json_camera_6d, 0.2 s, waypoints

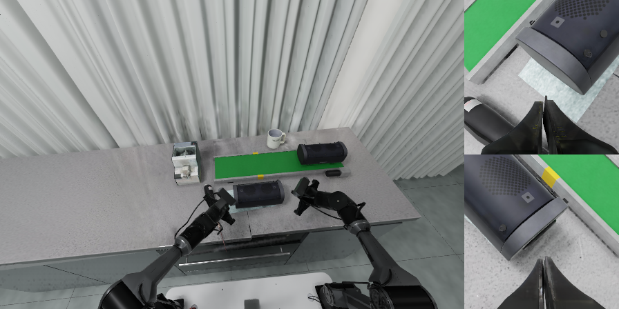R 266 167 788, -40 6 92, 59 -75 30, 0. L -29 209 790, 28 -6 96, 73 67 -17, 0. Camera 827, -3 -67 -74
{"right": {"position": [0.266, 0.167, 0.788], "rotation": [-0.705, -0.657, -0.265, 0.586, -0.751, 0.303], "gripper": 0.000}, "left": {"position": [-0.029, 0.209, 0.790], "rotation": [0.628, -0.744, -0.229, 0.726, 0.665, -0.174], "gripper": 0.000}}

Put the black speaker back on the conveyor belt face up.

{"right": {"position": [0.266, 0.166, 0.788], "rotation": [-0.708, -0.655, -0.263, 0.585, -0.753, 0.300], "gripper": 0.000}, "left": {"position": [-0.018, 0.194, 0.782], "rotation": [0.597, -0.744, -0.300, 0.734, 0.657, -0.171], "gripper": 0.000}}
